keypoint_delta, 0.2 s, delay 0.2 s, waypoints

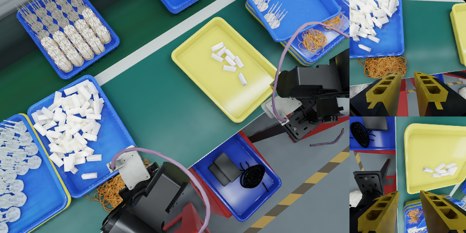R 307 614 209, -12 97 20, -65 -23 72, 40. L -67 586 -6, -13 88 45, 85 -14 52, 25. Camera 744, 1 97 23, 100 -1 0

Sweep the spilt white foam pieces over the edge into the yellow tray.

done
